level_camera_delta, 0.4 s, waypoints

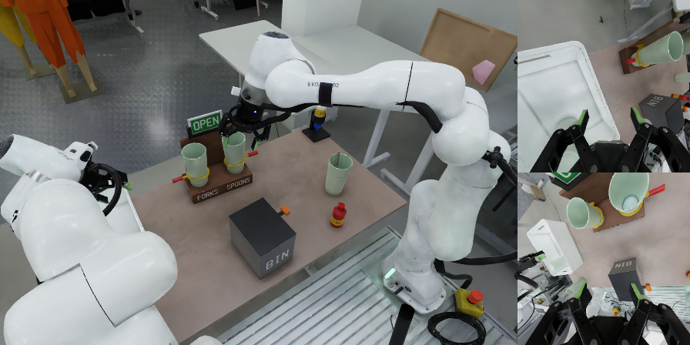R -56 648 732, -29 94 -17, 92 32 20, 83. L -430 764 643, 36 86 35, 87 -45 22, 83. Camera 982, 1 72 70, 100 -1 0

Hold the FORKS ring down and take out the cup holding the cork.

R469558505551489507500 L520520561522536491499
